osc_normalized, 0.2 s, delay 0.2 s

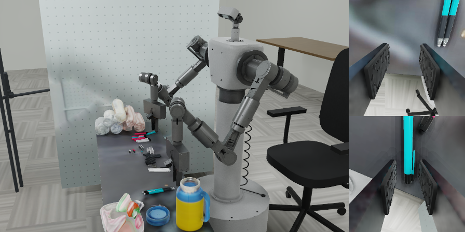R 349 -307 28, 0 -1 -100, 36 -93 1, 23. L 471 418 84, -1 -2 -100, -2 -100 2, 32. Camera 943 1677 866, -32 -88 -34, -94 34 0

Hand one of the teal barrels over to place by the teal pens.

[0.000, 0.002, -0.043, 0.000, 0.000, 0.000, 0.51, 0.000, 0.000, 0.000, 0.000, 0.000, 0.000, 0.33]
